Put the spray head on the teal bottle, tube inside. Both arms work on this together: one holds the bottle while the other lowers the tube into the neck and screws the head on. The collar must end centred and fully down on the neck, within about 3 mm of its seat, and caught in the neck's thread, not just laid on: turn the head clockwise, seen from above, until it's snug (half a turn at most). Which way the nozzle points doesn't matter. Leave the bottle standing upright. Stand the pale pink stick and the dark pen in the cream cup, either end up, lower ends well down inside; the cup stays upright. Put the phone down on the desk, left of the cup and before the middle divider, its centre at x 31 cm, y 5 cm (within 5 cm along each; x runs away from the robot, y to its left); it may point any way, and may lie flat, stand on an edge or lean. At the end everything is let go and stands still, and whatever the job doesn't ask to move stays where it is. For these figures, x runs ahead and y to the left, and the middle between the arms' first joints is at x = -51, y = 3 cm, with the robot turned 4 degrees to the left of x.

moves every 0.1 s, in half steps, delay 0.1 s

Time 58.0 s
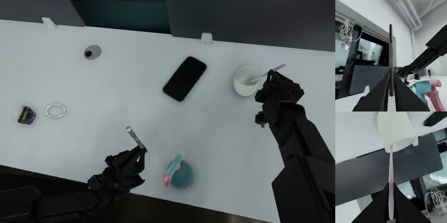C567 R549668344504534594407467516009e533601242 L464653290561436546560500420009e362659255

R476536517
R472522515
R468514514
R476502510
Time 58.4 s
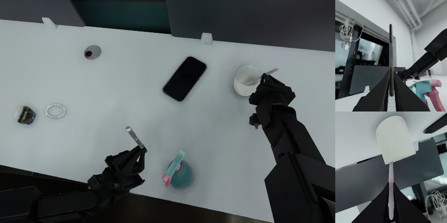C567 R548675346504534594407467516009e533607244 L464653290561436546560500420009e362659255

R480498508e496502502
R481496506501498498528
R484496506502498501528
R492502501500498500522
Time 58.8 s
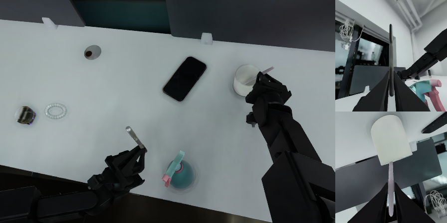C567 R546675347503533594407467515023e532608245 L464653290561436546560500420009e362659255

R492500501
R494502501
R494502501
R494500501
R494500501
R494500501
R494500501
R494500501
hold
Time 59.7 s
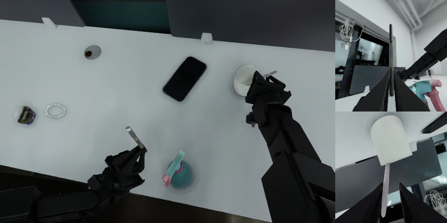C567 R546675347503533594407467515035e532608245 L464653290561436546560500420009e362659255

hold
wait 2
R499486477
R498470454
R493446424495490497510
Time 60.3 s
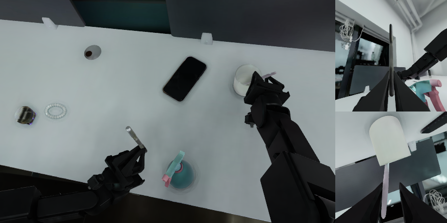C567 R544675345503533594407467514035e532605243 L464653290561436546560500420009e362659255

R499410416497484493510
R505396407497480493505
R488400403495472489500
R462402402492468487500
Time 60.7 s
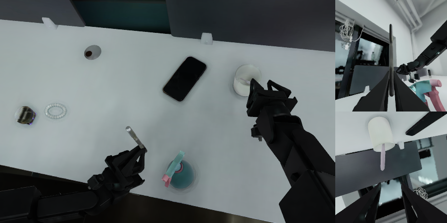C567 R539657331490534593403475499044e535587232 L464653290561436546560500420009e362659255

R448398404492466487500
R429406410495464489500e500416404
R418418415495466489500e492430411
R398436415494466491500
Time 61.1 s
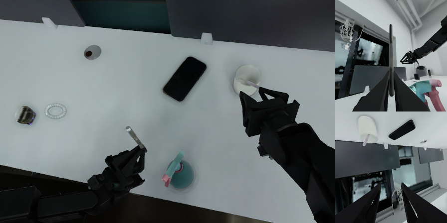C567 R526638314471541586404486474044e533568215 L464653290561436546560500420009e362659255

R382436421498466489500
R367446425497466488500
R353454427495464487500
R354464430495466487500e463468449
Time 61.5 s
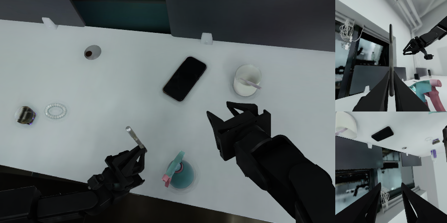C567 R504627300456547577412492454044e527558202 L464653290561436546560500420009e362659255

R358470433497470488500e471474455
R366478446499474494500
R379490460499478492500
R402508482497484493500e478502514
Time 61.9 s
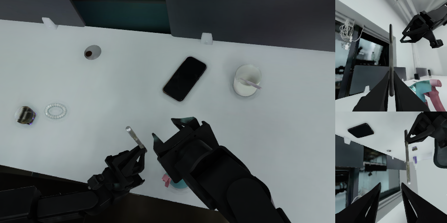C567 R477622290446552566422497438044e519554197 L464653290561436546560500420009e362659255

R424514500501490496500e502512528
R446520513498492503500
R470530525
R485512528
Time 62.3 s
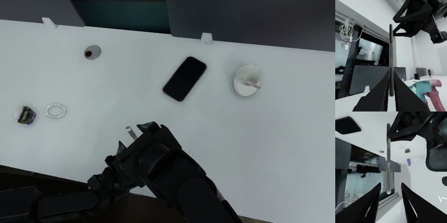C567 R463625290443554561426498433044e515555201 L464653290561436546560500420009e362659255

R484506518e530518527
R491498509502500501460e538514515
R494492501500498510460
R514490505503504502472
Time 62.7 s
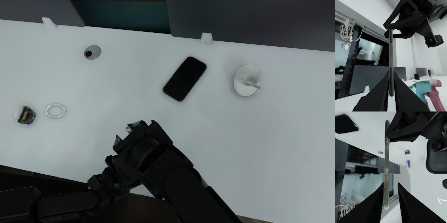C567 R459628293443555561427500432020e516558207 L464653290561436546560500420009e362659255

R506490499500502503490
R505492496500500503490
R504492498500500503490
R506492499
R506494499
R504496498
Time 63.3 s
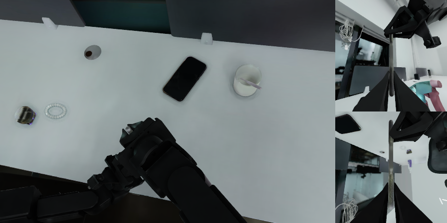C567 R460628293444555562426500433010e517558207 L464653290561436546560500420009e362659255

hold
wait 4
L498504499500500500531
L498504499500500500531
L498504499500500500524
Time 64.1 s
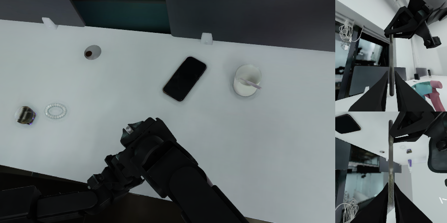C567 R461627294443554562426499433010e517558207 L464652290561436546560500420024e362659255

R497504498 L498504499500500500506
R496504499
R496502499
R496502499
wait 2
L488512489
L477524481
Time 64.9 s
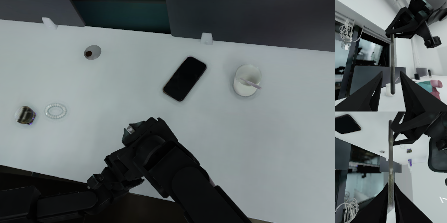C567 R461627293443554562426499433010e518559207 L463653290561436546561500420038e361659255

Re527510507 L468516462
Re536512508 L472500443
R516494526505508503490 L476460424500508497500
R546498563507520497490 L480438417500508497500
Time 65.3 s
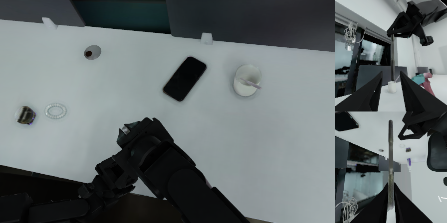C567 R460626293443553563426499433010e520559207 L456655285560436548563501422038e355660251

R567496592511530495490 L486420416502508497500
R582486615515538496490e513528541 L491412420502508497500
R595494615513542495490e516534546 L497422436503506495500
R597500611514542498490 L497438449505506493500
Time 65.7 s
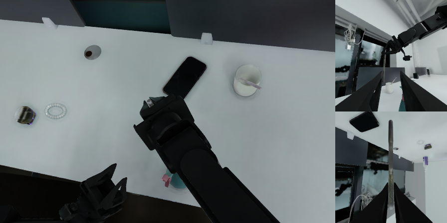C567 R474626310460550577413506451010e521563212 L452644273561438549562500422038e350656248

R609506602512544497490 L502466470504506498500
R622512597512546494490 L501478481504504498500
R624530584510546493490 L499484492
R620540573509546491490e512554555 L503486490
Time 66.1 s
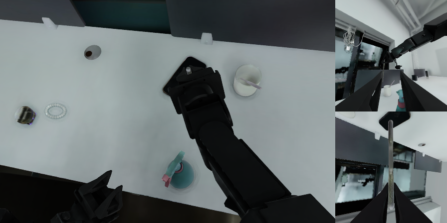C567 R497628329486543589403511480010e522570221 L452640270561437548562500421038e349654248

R613550561506542492490e518560554 L503486490
R604554554505536496491 L503486490
R591546545504530498491 L501488491
R577536540505524496491 L501492496
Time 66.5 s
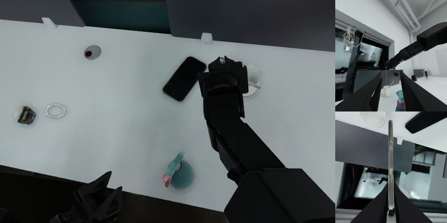C567 R517639340512540591401516505010e523580231 L452639269561436547561500421038e349654248

R551528529503516500491 L501496498
R534522522500510500491e520534520
R521508512500506500491e520520510
R513500507
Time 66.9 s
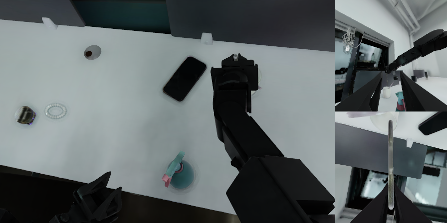C567 R524645345519539590402518513010e524586236 L452639268561436547561500421038e349654248

R520492502502506501491
R519492501502506501491
R518492503502506501491
R518494503502506501491
R515496503
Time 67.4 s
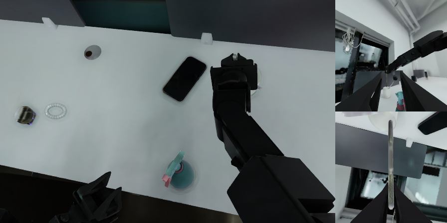C567 R524645345519539590402518513010e524587237 L452639268561436547561500421038e349654248

R507502500
hold
hold
hold
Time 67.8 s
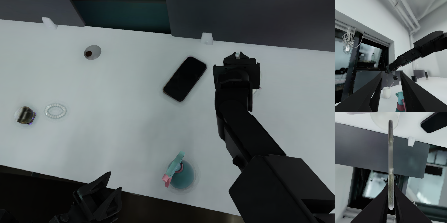C567 R526645345520538590403517515010e525587236 L452639268561436546561500421038e349654248

hold
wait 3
R502510501
R503520502
R508534503
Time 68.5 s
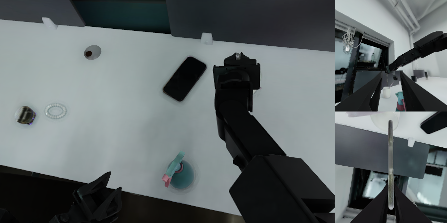C567 R526646345521539590403517515010e525588237 L452639268561436546561500421038e349654248

R511538505
R514544508
R516550509e520540517
R515568506e522548521
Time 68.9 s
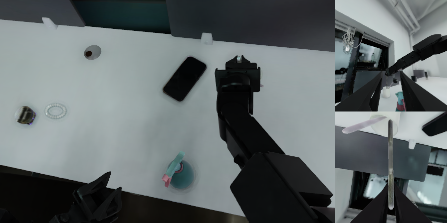C567 R528651347521536591403517515010e526592239 L452639268561436546561500421038e349654248

R517588500492502504491
R513598495487500501491
R510614490484500498491
R509618484481500499491
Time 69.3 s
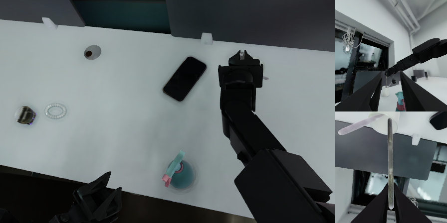C567 R530651351521530593403516517010e529597241 L452639268561436546561500421038e349654248

R504622481478498499491
R499622477477498501491
R497622473476498500491
R495620472474498501527
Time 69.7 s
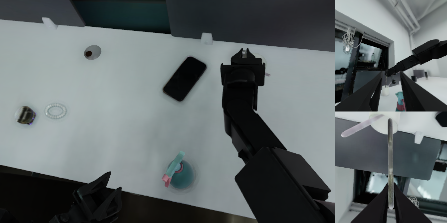C567 R531651352522527594403516518010e529599242 L452639268561436546561500421038e349654248

R495620472474498501527
R496610475478498499520
R495530489493498500500
R498474503
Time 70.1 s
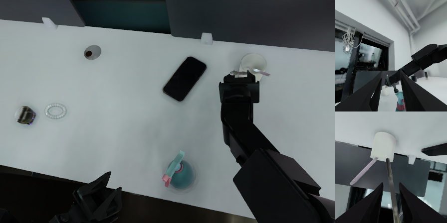C567 R531673347521542588403518514035e529605245 L452639268561436546561500421038e349654248

R500466507507500500500
R500486503
R501506498
R501508498
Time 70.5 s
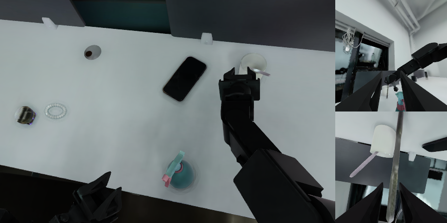C567 R531668348520539590403518514035e529603244 L452639268561436546561500421038e349654248

R500504500
hold
hold
R500500500500500500465
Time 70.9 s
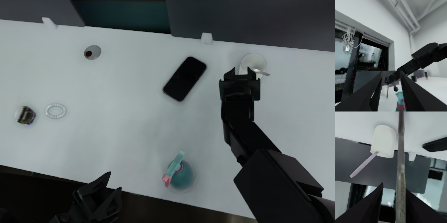C567 R531668348521539590403518515035e529603244 L452639268561436546561500421038e349654248

R500500500500500500465
R500500500500500500481
R500502500500500500491
R502500501500500500491
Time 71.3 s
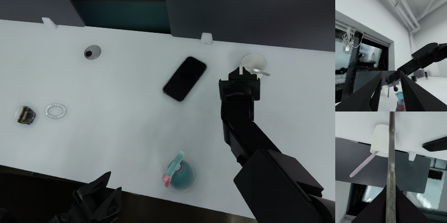C567 R531668348520539590403518515010e529603244 L452639268561436546561500421038e349654248

R500500500500500500491
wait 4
R497486500
R493474500
R488460499
R483440500503500500491
